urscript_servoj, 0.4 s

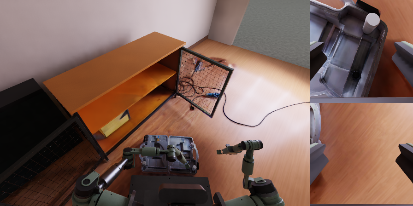R joints 116 -71 -65 -118 25 135 5, 406 -458 298, 26 -2 -97, 0 -100 2, 75. L joints 28 104 -15 -67 -56 59 -19, 368 -166 184, 2 -47 -88, -94 -31 15, 75. Camera -97 78 1455, 67 3 -74, 3 -100 -1
servoj([2.0275, -1.2466, -1.1369, -2.0582, 0.4335, 2.3511, 0.0929]) # right
rq_move(0) # right
servoj([0.4902, 1.8143, -0.2599, -1.1682, -0.9714, 1.0239, -0.3352]) # left
rq_move(0) # left

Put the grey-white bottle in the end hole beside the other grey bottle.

servoj([0.4264, 1.8992, -0.0149, -1.0141, -1.0445, 0.7351, -0.2698]) # left
